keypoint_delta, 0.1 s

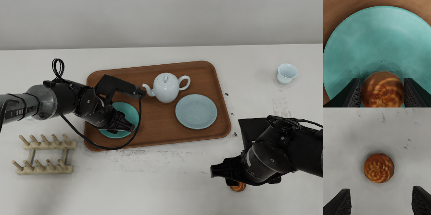R 169 598 220, 1 99 13, 100 -1 5, 55. L -139 643 386, 15 94 31, 90 0 -44, 38. Camera 672, -1 83 56, 100 2 0

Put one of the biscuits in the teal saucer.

R500500500496500500504500500 L502505500495500501505500497
